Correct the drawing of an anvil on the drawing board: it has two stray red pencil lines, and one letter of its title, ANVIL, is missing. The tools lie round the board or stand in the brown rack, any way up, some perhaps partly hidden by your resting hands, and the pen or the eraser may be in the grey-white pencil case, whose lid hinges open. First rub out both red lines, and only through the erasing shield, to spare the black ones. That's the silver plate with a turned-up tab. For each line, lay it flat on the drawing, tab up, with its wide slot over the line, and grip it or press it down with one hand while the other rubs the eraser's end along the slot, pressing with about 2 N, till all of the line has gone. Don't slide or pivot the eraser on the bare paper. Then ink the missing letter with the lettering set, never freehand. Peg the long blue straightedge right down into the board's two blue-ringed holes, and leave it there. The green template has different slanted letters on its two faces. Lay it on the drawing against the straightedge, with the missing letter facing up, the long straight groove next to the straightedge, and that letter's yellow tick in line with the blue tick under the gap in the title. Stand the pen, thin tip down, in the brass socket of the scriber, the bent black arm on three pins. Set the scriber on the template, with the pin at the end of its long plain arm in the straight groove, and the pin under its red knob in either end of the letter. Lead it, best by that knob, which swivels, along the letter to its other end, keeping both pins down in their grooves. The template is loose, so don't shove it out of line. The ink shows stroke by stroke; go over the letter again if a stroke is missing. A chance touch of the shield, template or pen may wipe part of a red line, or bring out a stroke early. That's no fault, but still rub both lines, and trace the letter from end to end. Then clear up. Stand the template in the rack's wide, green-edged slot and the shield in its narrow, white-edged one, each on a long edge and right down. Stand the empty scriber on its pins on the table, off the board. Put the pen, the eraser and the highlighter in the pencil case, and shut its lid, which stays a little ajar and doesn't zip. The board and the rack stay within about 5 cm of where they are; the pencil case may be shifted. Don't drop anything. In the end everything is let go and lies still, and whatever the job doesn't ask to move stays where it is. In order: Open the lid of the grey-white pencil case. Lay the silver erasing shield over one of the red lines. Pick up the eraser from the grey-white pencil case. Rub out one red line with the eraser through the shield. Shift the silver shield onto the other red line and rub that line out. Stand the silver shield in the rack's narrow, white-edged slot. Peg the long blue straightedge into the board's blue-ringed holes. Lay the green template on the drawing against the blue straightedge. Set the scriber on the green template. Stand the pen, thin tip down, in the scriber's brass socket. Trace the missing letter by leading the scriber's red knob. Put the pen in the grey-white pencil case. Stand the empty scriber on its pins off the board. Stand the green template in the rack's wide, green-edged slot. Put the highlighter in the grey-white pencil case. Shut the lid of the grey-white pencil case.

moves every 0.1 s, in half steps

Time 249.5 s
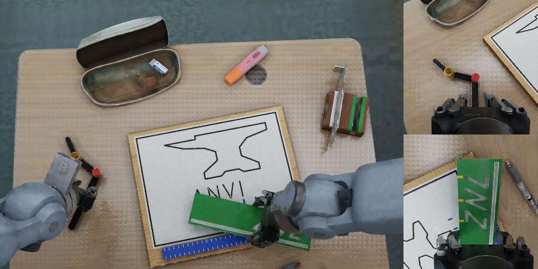C574 R529819294469595505481499402066e623691292 L446818312509594534591506460031e386688243

R443498514502464498490
R443500514502464500490
R447500512502466500490
R467500511502480498490e439472531
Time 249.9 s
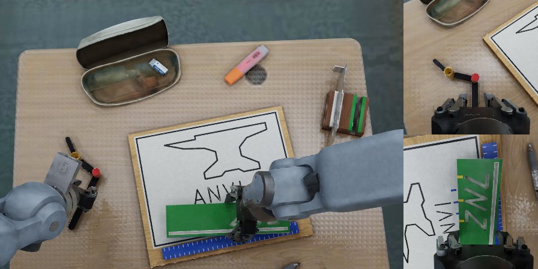C574 R518819295469595498506500400066e609687301 L446818312509594533591506460031e386688244

R473502510500484498490e444474526 Le503492512
R475506508500482498490 Le503490512
R473506512502484500490
R481504509502488500490
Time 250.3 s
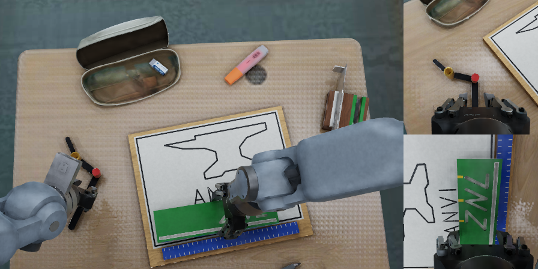C574 R512819295470595495517500401066e600685305 L446818312509594534591506460031e386687245

R492510505500494500490
R498514504
R500518502e486504505
R498518498e484506505
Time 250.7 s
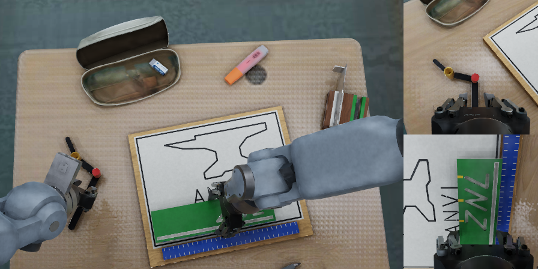C574 R511821296470595494519500402066e597685306 L446818312509594533591506460031e386687245

R500518500500498500490
R500516502
R502510498 Le503494510
R500504498 Le503494510
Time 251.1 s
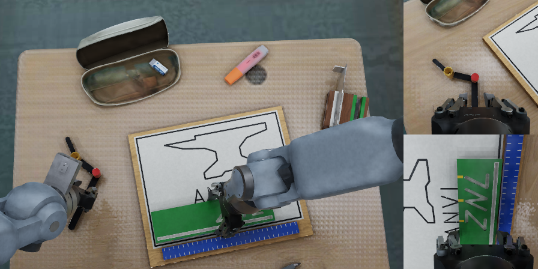C574 R511823296469595494519500402066e596686306 L446818312509594533591506460031e386686246

hold
hold
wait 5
R500510500
R498516500502500498490
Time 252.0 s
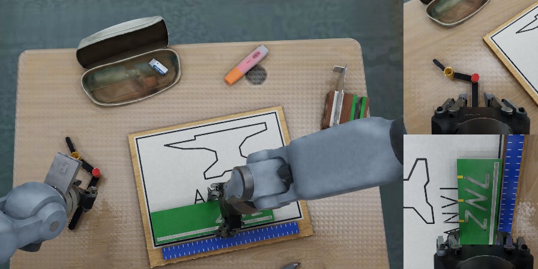C574 R511824296470595494520500402066e595687306 L446818312509594533591506460031e386686246

R498518500
R498514500
R502512504
R500512504
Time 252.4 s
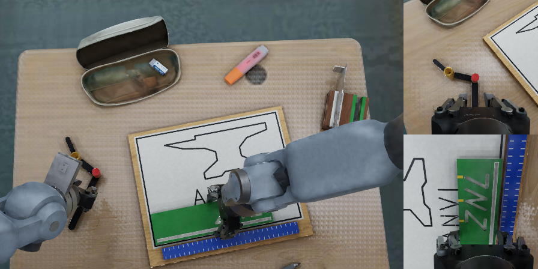C574 R511827296470595495520501402066e594689306 L446818312509594533591506460031e386686246

R500512502
R500510500e508518495
R502506500e510514495
R502504500
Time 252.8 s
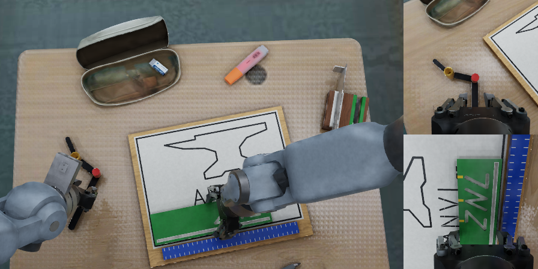C574 R510828296470595495520501402066e594691305 L446818312509594533591506460031e386686246

R502504500
R502504500
R504504500
R504504500
R502504500
R502504500
R504504500
R504504500
R502504500
R502504500
R504504500
R506504500
R510502501
R510502501500500500514
R508504501
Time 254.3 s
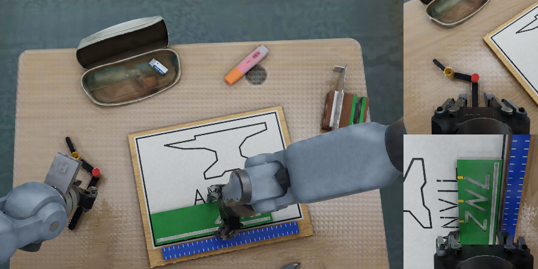C574 R511829296470595495520501402071e595691305 L446818312509594533591506460031e386686246

R506502500
R502500502500500500494
R502500502500500500491
R504500502500502500493
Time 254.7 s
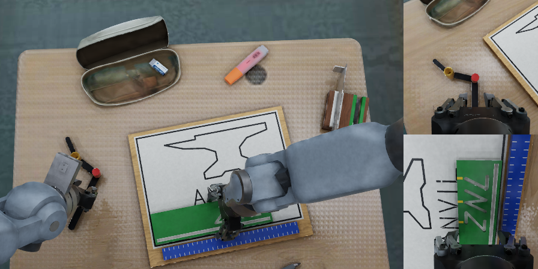C574 R511829296470595494520501402071e595691305 L446818312509594533591506460031e386686246

hold
hold
hold
hold
R502496500488500497500
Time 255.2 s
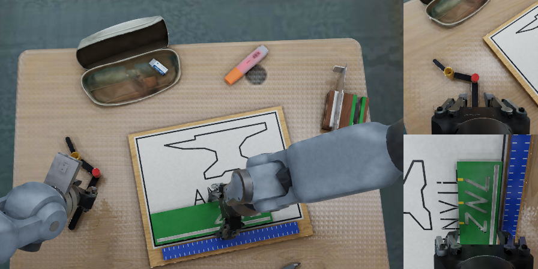C574 R512829296470595493520499402070e595691305 L446818312509594533591506460031e386686246

R500492498474498494500
R499490510472500494500
R499490512476500494500
R499494508488500497500e498510498
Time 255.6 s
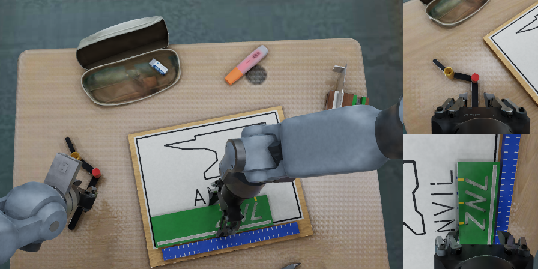C574 R512827295474593475520480404070e591690306 L446818312509594533591506460031e386686246

R500498502e512514495
R503500488
R501500484
R499498490
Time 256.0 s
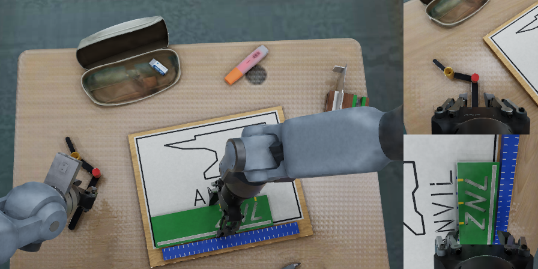C574 R512827294474593475520480404070e593691306 L446818312509594533591506460031e386686246

R500500494
hold
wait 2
R498498506
R497496514
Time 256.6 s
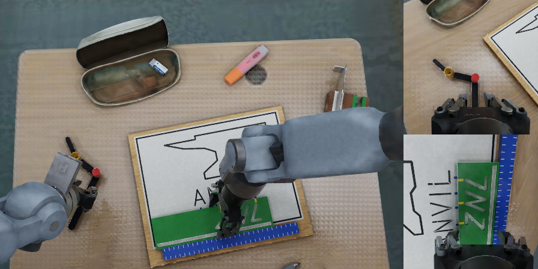C574 R512827294474593474520479404070e593690306 L446818312509594533591506460031e386686246

R497464518
R495432518
R493448513
R496482504
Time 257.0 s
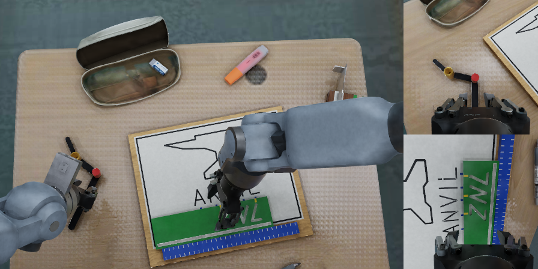C574 R511818297474593475520480404070e595685306 L446818312509594533591506460031e386686246

hold
hold
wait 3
L519502487500516500495
L536504475500530498495
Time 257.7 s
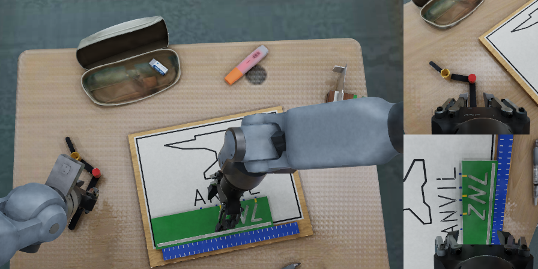C574 R511818296474593475520479404070e595685306 L448818310511594533588506453028e386685246

L547504468498536496493
L545502469500536496495
L544502471500536496492
L547504468498536496494
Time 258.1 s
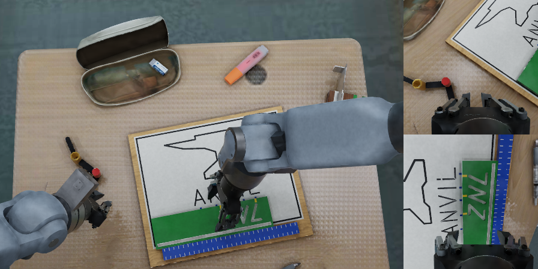C574 R511818296474593475520480404070e595685306 L457819304522593528572504431019e387685247

L546504472500538496492
L545504469500538494495
L543504469500536496493
L540504473500534496495
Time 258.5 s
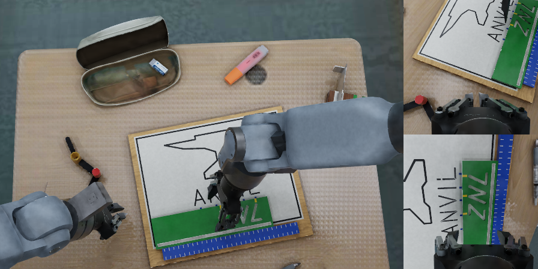C574 R511818296474593475520480404070e595685306 L467820298533592521551501414011e388684251

L540502475500532496495
L530504480500528498500
L523504484500522498500
L511502493500512500500e502506502
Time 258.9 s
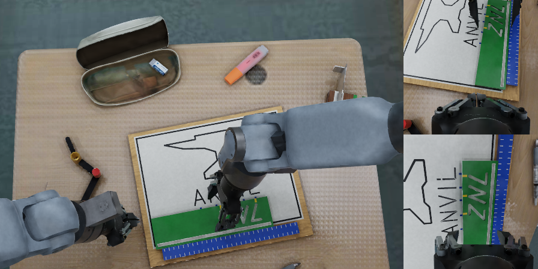C574 R511818296474593475520480404070e595685306 L473820293538591514534501406004e390684255

L509502493500510500496
L513502493500510498500
L513502491500512498500
L511504491500512500500
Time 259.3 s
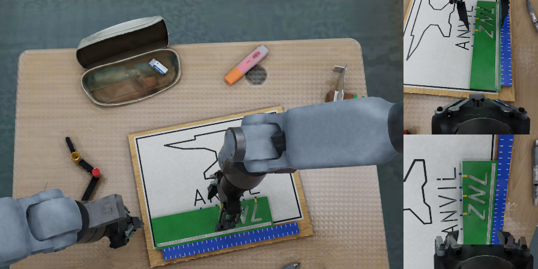C574 R511818296474593475520480404070e595685306 L476820292540591511526500404000e391685256

L511502493500510500500
L513500493502510498500
L508502495500508498500
L504502496
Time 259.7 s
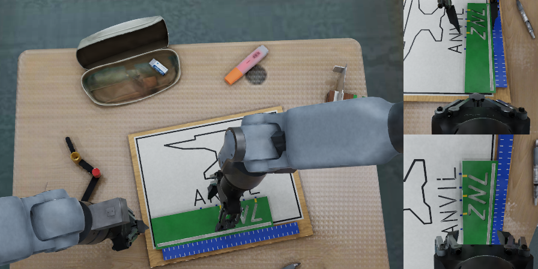C574 R511818296474593475520480404070e595685306 L478821290541591509520500402000e391685258

hold
hold
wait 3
L500514498
L500526498
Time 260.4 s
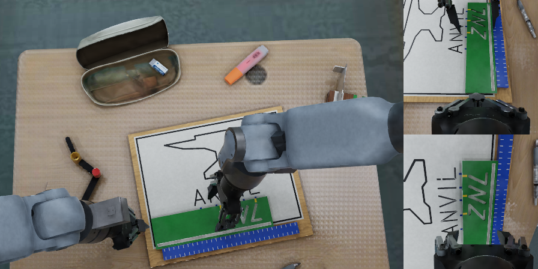C574 R511818296474593475520480404070e595685306 L478822290542590509520500402000e392686259

L498524496
L498520500
L500518500
L500516498500500502500
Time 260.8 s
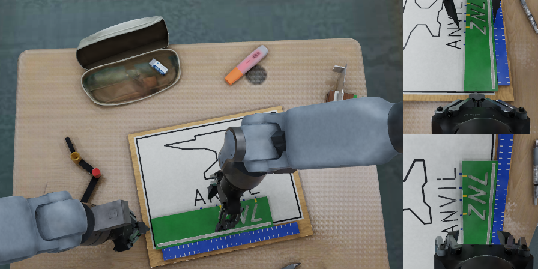C574 R511818296474593475520480404070e595685306 L478826290541591509520500402000e393688261

L500516498
L500512500
L502506500
L506502502
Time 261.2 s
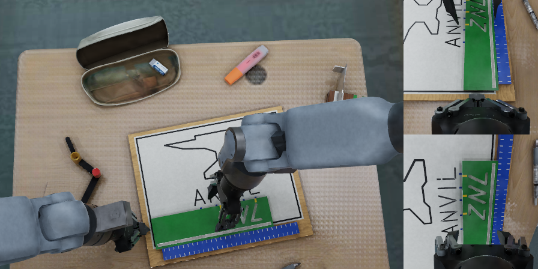C574 R511818296474593475520480404070e595685306 L478828290541591509520500402000e394689262

L508500501
L508500501
L506500498
hold
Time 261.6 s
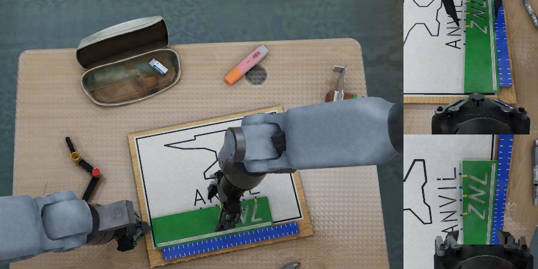C574 R511818296474593475520480404070e595685306 L479828291541591509520501402000e395689263

hold
hold
L502500498
L504500500
L504500502
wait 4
L494500500
L490500499
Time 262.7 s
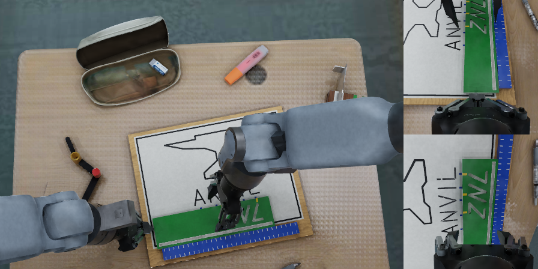C574 R511818296474593475520480404070e595685306 L480828290541591508520500402000e395689262

L488464499
L488430499
L500446500
L504482496
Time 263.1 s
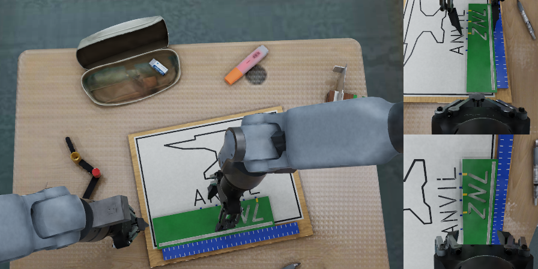C574 R511818296474593475520480404070e595685306 L478819291541591509520501402000e391684258

L498500494
hold
hold
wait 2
L483500513500484502514
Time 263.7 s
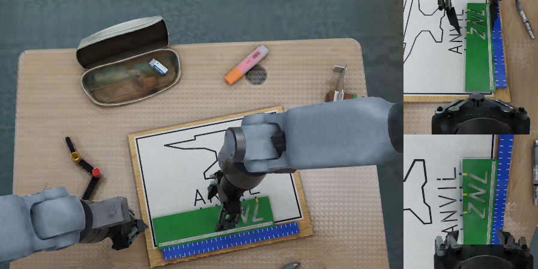C574 R511818296474593475520480404070e595685306 L477819291540591510522500402001e391684257

L464498525500468504507
L458498529500464504507
L460498529500464504500
L460498529502464504506
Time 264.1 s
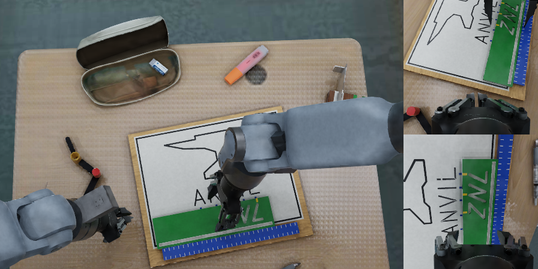C574 R511818296474593475520480404070e595685306 L468819297533592519547502412009e388684251

L460498529502464504505
L458500527500464504508
L460498529500464504505
L458500529500464504508
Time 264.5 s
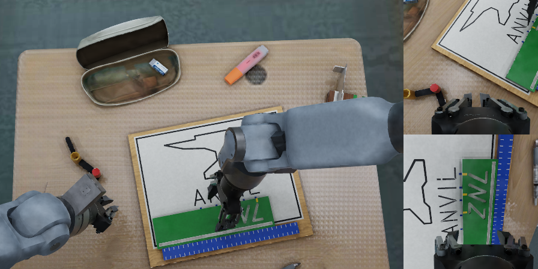C574 R511818296474593475520480404070e595685306 L460819303524593527569503427017e387685247

L458500529500464504505
L458500527500466504508
L464500525500472504505
L470500520500478502500
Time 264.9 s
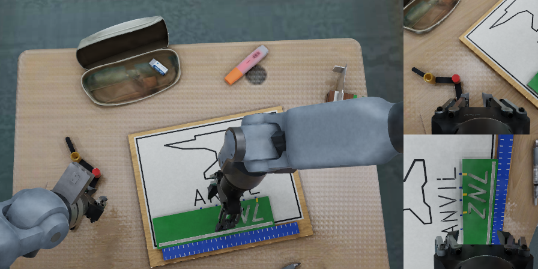C574 R511818296474593475520480404070e595685306 L452818308516594531583505445025e386686246

L483500513500488502500
L485500509500488502505
L485502511500488502505
L485502511502488502500
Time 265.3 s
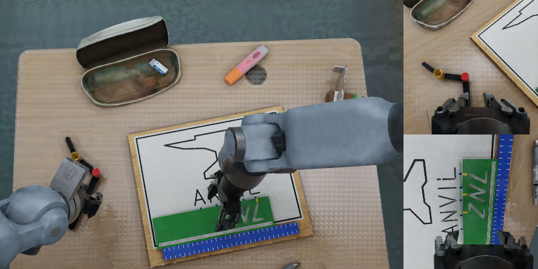C574 R511818296474593475520480404070e595685306 L449818309511594532588506452029e386686245

L485500511502488502500
L489500509500490500500
L489500511500490500500
L487502511500492502500
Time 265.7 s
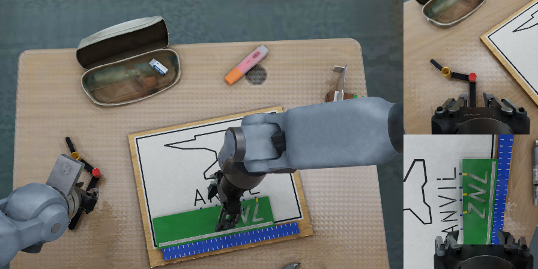C574 R511818296474593475520480404070e595685306 L447818311509594533591506459029e386687245

L494502506
hold
hold
hold
L500520506
